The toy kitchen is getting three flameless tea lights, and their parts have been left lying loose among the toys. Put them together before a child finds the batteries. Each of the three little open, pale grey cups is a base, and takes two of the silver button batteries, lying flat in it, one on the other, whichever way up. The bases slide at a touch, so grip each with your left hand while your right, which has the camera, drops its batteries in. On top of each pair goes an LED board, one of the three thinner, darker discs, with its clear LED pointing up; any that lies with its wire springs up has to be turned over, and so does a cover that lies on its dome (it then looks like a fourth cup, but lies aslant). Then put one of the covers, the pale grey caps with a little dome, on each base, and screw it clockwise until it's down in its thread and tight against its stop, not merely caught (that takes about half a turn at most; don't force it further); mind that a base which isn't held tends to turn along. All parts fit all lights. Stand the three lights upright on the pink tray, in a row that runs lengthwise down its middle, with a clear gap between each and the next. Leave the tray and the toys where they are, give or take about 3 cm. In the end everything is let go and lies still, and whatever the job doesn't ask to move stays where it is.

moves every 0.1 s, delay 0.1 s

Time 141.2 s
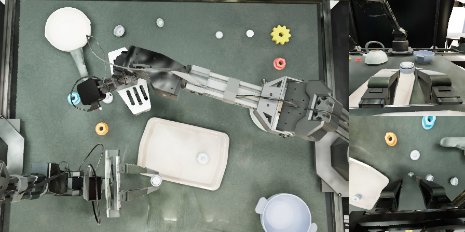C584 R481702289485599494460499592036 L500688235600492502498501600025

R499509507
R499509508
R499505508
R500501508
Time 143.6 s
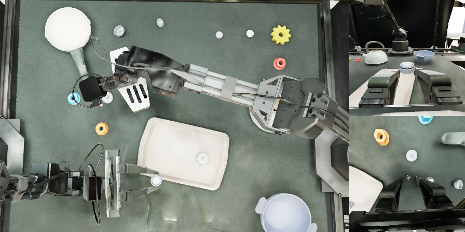C584 R480708291483598495463498593036 L500688235600492502498501600024

R504515497
R504514497
R503515497
R503514497
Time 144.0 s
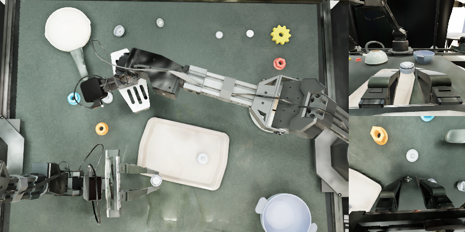C584 R480711291483598495463498593036 L500688235600492502498501600025

R504514497
R500500500500500500500
R500500500
R500499500
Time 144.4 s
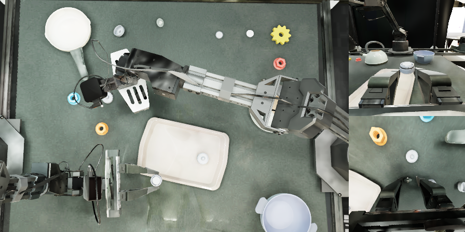C584 R479711291482598495463498593036 L500688235600492502498501600024

hold
hold
R501502500
R501502500
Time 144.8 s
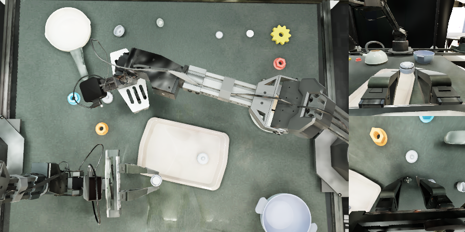C584 R479711291482598495463498593036 L500688235600492502498501600025

R502502500
hold
hold
R501500500500500500476
R500500500500500500476
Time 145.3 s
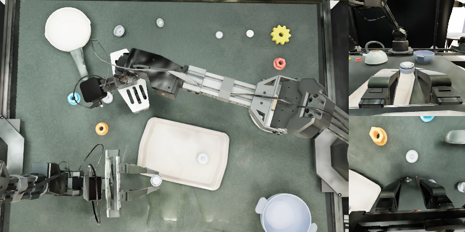C584 R479711291482598495463498593032 L500688235600492502498501600025

R501501500500500500485
R501500500500500500493
R501501499500500500493
R501500500500500500493
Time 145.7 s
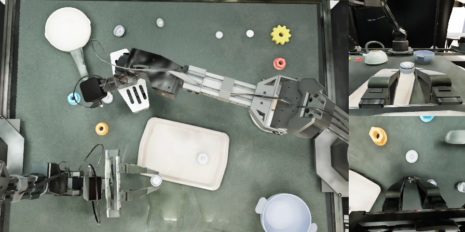C584 R479711291482598495463498593020 L500688235600492502498501600024

R506485500500496499490
R511469501501492498490
R524471502500489498490
R532477504500488501490
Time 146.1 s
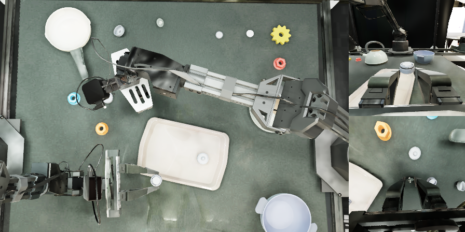C584 R483708291486599494457499590020 L500688235600492502498501600024

R539486506500488502490
R527492505500493502490
R527493504500493501490
R532495502499490501490
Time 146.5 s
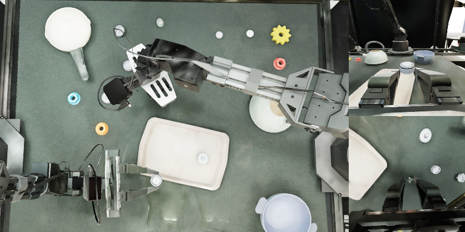C584 R494705293486599492445499584020 L500688235600492502498501600024

R536494503499489501490
R527494503500493501490
R521500503500494501490
R517506500500493501490
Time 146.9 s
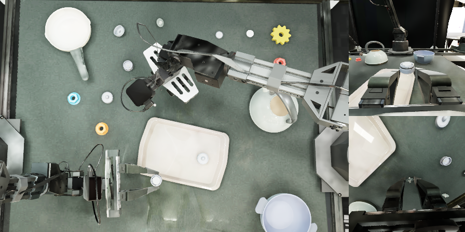C584 R505704294488599490435500576020 L500688235600492502498501600024

R515508500499493501490
R513506501499494501490
R509504501500496501490
R504504501
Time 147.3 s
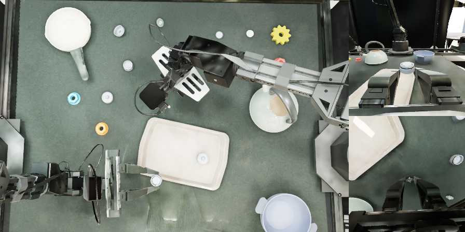C584 R511708294488599488429500570020 L500688235600492502498501600024

R500505500
R500507500
R500508500
R501510499
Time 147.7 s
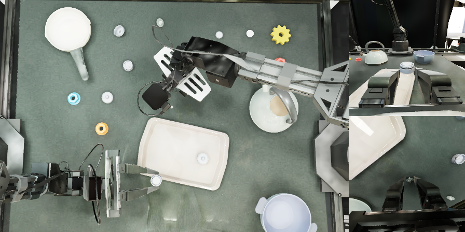C584 R511709294487599489428498570020 L500688235600492502498501600024

R501511500
R501509499
R501509498
R502507498
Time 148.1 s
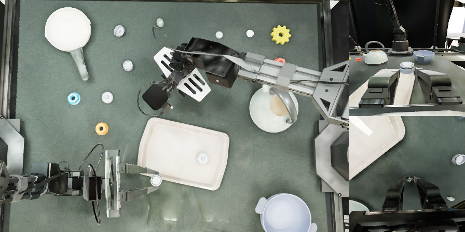C584 R511710294486599490428497570020 L500688235600492502498501600024

R502508498
R502507499
R501507499
R502506499
R500502500
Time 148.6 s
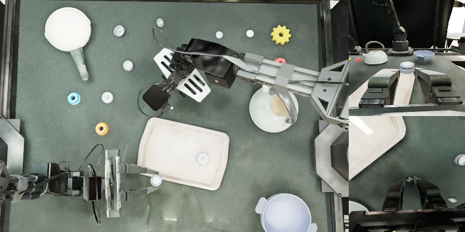C584 R511711294487599489428498570020 L500688235600492502498501600024

hold
hold
R501500500500500499520
R500500500500500499520
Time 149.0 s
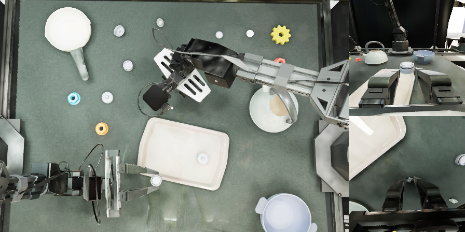C584 R511711294487599488428499570022 L500688235600492502498501600024

R499500501500500500514
R499501501
R498501502
R499501501
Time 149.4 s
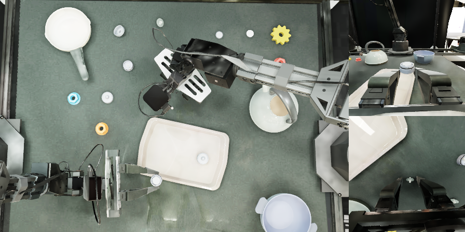C584 R512711294488599488428500570037 L500688235600492502498501600024

R499501502
R498500502
R499502501
R499481502
R499462503
R498462504506500495500
R495468506513501492500
R493479503517500488500
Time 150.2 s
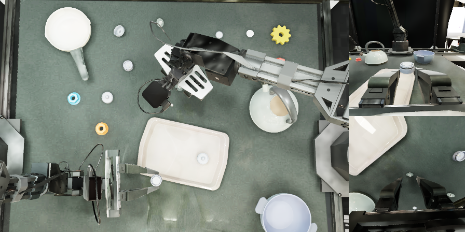C584 R513705296494599491429502571038 L500688235600492502498501600024

R492486497517498486500
R493490497517497484500
R494491500518498484500
R494491500518499484500
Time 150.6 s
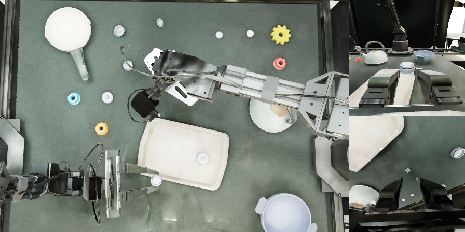C584 R512702296512599510429501570038 L500688235600492502498501600024

R494491500518499485500
R495492500518499485500
R495491500518499485500
R497496498513499490500
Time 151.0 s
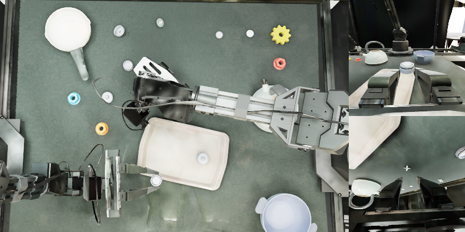C584 R511701297532590529429503570038 L500688235600492502498501600024

R499500497507500496500
R499501498504500500500
R499502499503500501500
R501504498
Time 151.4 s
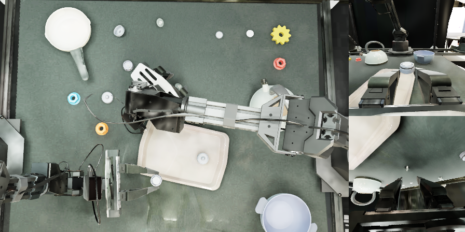C584 R511702296538586536429502570038 L500688235600492502498501600024

R501505497
R501504497
R500501497
R499498497
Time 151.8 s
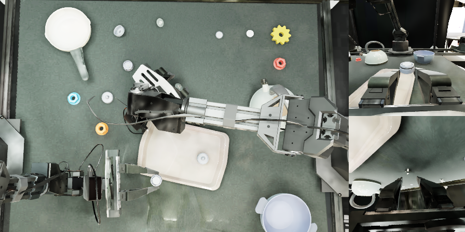C584 R512705296538585536429502570038 L500688235600492502498501600024

R499496497
R499496497
R498496497
R498496497
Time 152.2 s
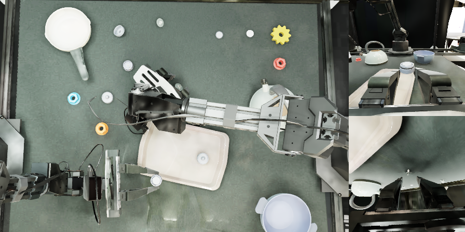C584 R513706296538585536429502570038 L500688235600492502498501600024

R498495497
R498496498
R500497500
R499497500
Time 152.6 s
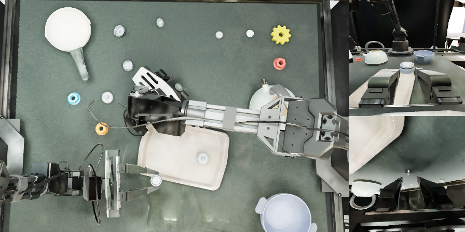C584 R512706296538585537428501570038 L500688235600492502498501600024

R499497500
R499496500
R499497500
R499497500
R499497500
R500498500
hold
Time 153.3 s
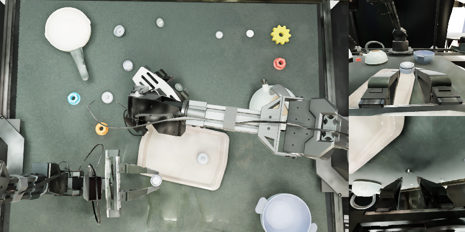C584 R512705296538585537428501570038 L500688235600492502498501600024

hold
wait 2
R501504500
R501506499
R501507499
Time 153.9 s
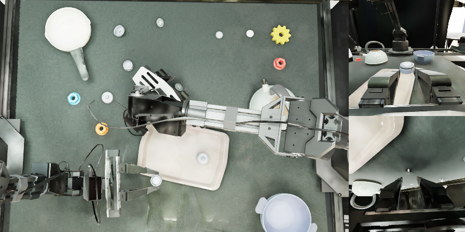C584 R512705296537585537429501570038 L500688235600492502498501600024

R501509499
R502511498
R501511498
R501512498
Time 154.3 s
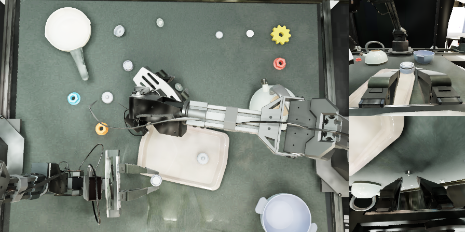C584 R512707295537585538429500570038 L500688235600492502498501600024

R502513499
R502514499
R502516499
R503518499
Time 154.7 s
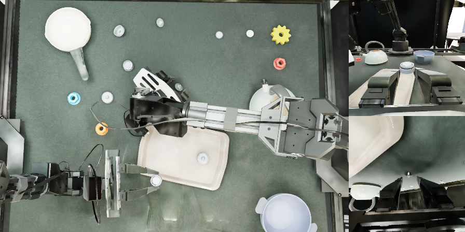C584 R512708295536586538429499570038 L500688235600492502498501600024

R503517499
R504518499500500497500
R503519499500500497500
R503519499500500497500
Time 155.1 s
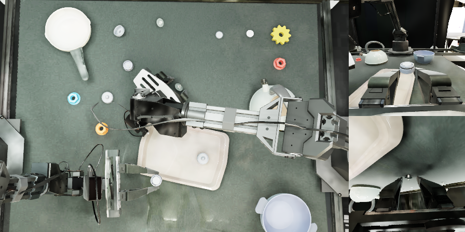C584 R512710295536585538429499570038 L500688235600492502498501600024

R503515499
R500500500500500500500
hold
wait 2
R500502500500500500474
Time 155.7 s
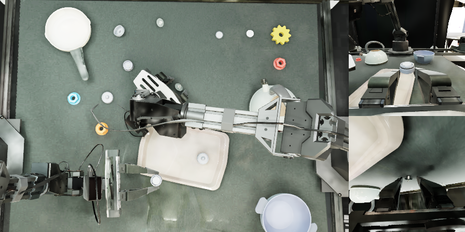C584 R512711295536585539428499570038 L500688235600492502498501600024

R500502500500500500474
R500502500500500500484
R501501500500500499492
R501501500500500499492
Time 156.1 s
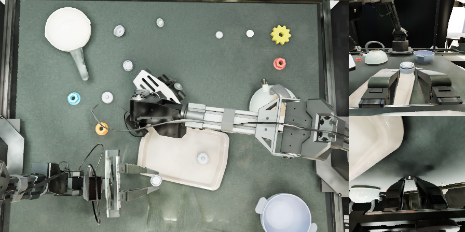C584 R512711295536585538428498570021 L500688235600492502498501600024

R500502500500500500492
R500489499494497504490
R499475499489495509490
R499474500485494513490
R500479505484494515490
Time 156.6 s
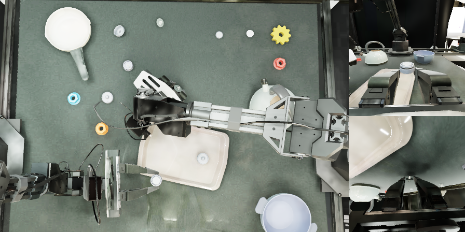C584 R511707293529590533425500566021 L500688235600492502498501600024

R501490505484494514490
R501495503484494514490
R500497502483494514490
R500498501482494514490
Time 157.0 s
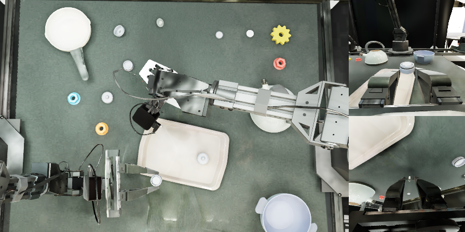C584 R511704294512598516420500560021 L500688235600492502498501600024

R499498502482495513490
R500498502482495513490
R500497501481495513490
R500497500481495512490
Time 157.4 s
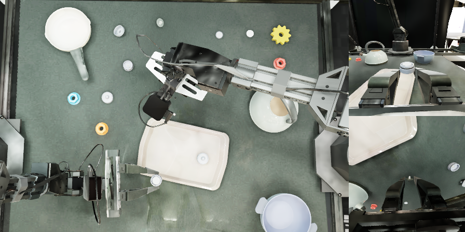C584 R511704294496600494415500552021 L500688235600492502498501600024

R500498501480495511490
R500497501480495511490
R500499500480495511490
R500501500479495510490
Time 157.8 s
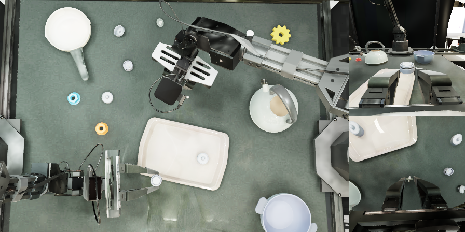C584 R511702294484594472411498545021 L500688235600492502498501600024

R500504499478495508490
R499503500478495508490
R498501500478494509490
R498500500478494509490
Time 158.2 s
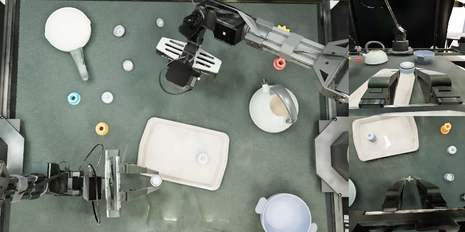C584 R512702294478583448408499538021 L500688235600492502498501600024

R499500501478494508490
R499500501478494508490
R499506502479494507490
R499511502481495506490
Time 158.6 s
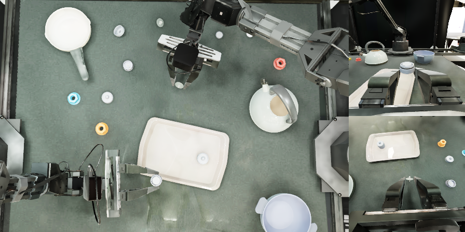C584 R512702293476565428405499530021 L500688235600492502498501600024

R499513502485496505490
R499511502490498503490
R499509502495499502490
R499508502497500502490
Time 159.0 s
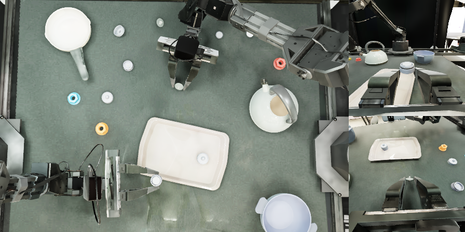C584 R512706293478553418403500526021 L500688235600492502498501600024

R499509502
R499510502
R499509503
R499506503
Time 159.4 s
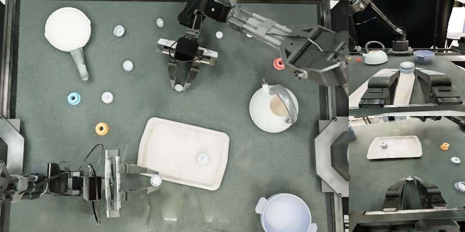C584 R512709293478552417403500525021 L500688235600492502498501600024

R499503503
R499501503
R499501504
R499501504
R499501503
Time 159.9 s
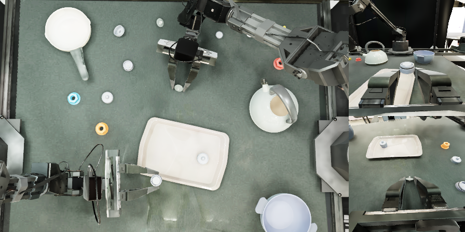C584 R511710293478552417403500526021 L500688235600492502498501600024

R500501503
R501501502
hold
hold
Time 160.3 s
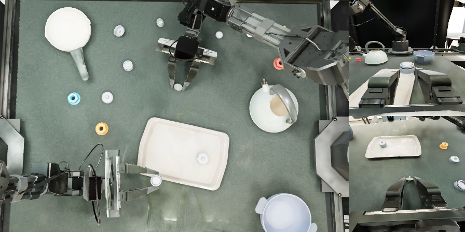C584 R511710293477550417403499526021 L500688235600492502498501600024

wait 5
R500501500500500500519
R500502499500499499519
R499500500500499500513
hold
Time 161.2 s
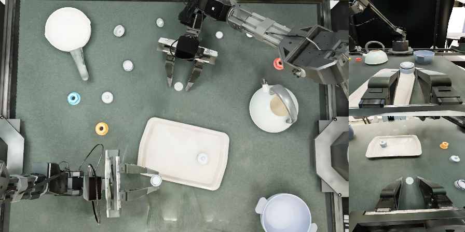C584 R512710294477550417403499526037 L500688235600492502498501600024

hold
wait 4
R501483503
R503466508
R502468507507498499500
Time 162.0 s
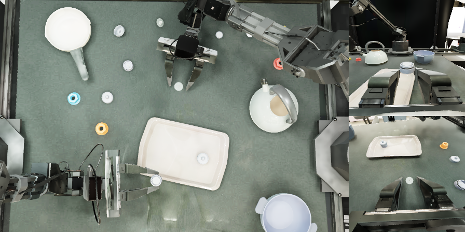C584 R512709294478550416403500525038 L500688235600492502498501600024

R501474506515497498500
R499484504520496497495
R498487500522495497495
R498491496522494497494
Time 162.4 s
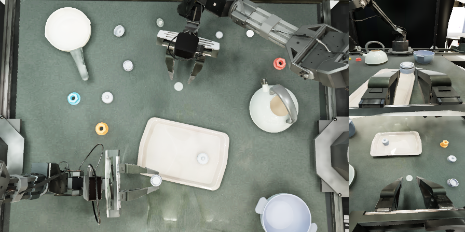C584 R512704297483564425403500522036 L500688235600492502498501600024

R499491496522494497500
R500492498521494497495
R500492498521494497500
R501492498521495497494
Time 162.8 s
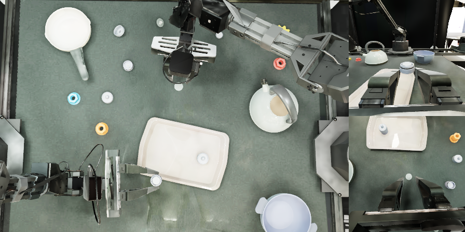C584 R512704297491581443401500515030 L500688235600492502498501600024

R500492498522495498500
R500492497522494499495
R501492498522494499500
R501493498522494499495
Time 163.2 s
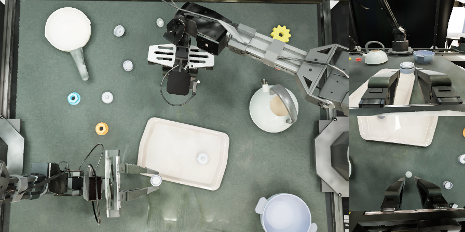C584 R512704297497594465400500508024 L500688235600492502498501600024

R501494499522495499500
R500493499522494500494
R501494500522494500500
R500498500515496501500
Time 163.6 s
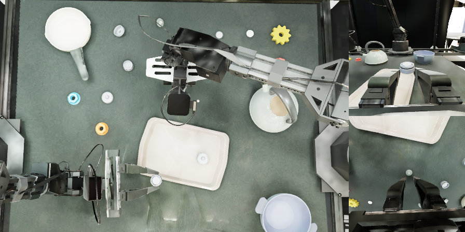C584 R512703296501599490400501502018 L500688235600492502498501600024

R501502499508498501500
R502504500
R502504501
R502504500
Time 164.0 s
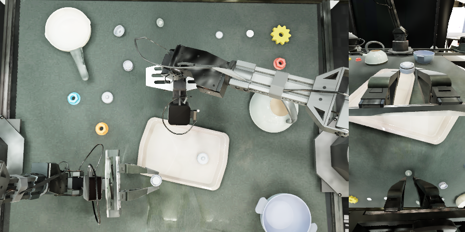C584 R511705296500600499400500498016 L500688235600492502498501600024

R502505500
R503507499
R503506499
R503505499
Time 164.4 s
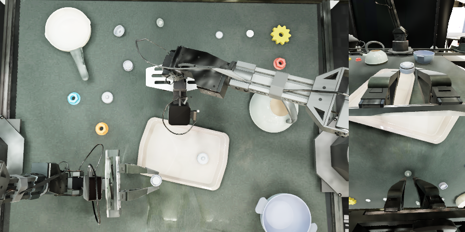C584 R511706296499600500400499499016 L500688235600492502498501600024

R503504499
R504504499
R504503500
R503502499
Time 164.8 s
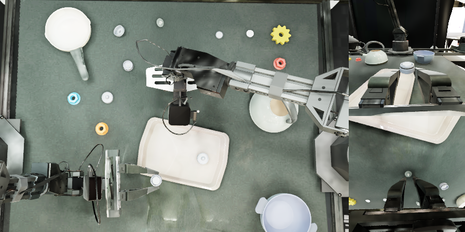C584 R511707296500600500400500499016 L500688235600492502498501600024

R501501499
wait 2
R500503499
R500506499
R501508499
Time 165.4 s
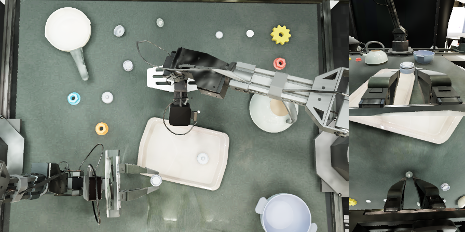C584 R512708296500600500400500499016 L500688235600492502498501600024

R501509499
R501508499
R500506498
R500503499
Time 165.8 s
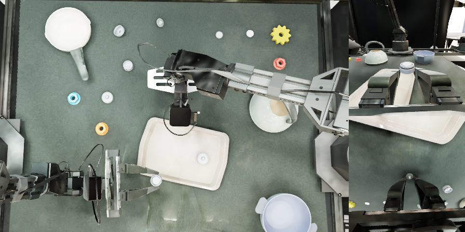C584 R512710296500600500400500499016 L500688235600492502498501600024

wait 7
R500501500
R500504500
R500502500500500500483
R499501500500500500483
